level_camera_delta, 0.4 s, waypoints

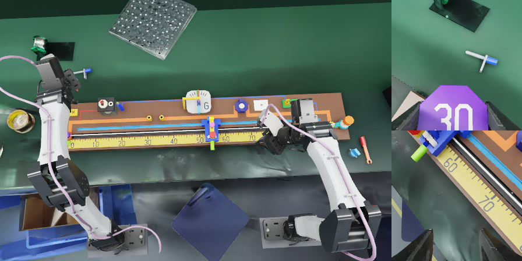R 223 924 230, -51 85 13, 61 25 76, 38. L -468 898 435, -38 73 57, 85 2 53, 46. Camera 1084, 0 96 27, 100 0 0

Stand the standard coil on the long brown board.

R500500500500500500501 L665493473504534500454
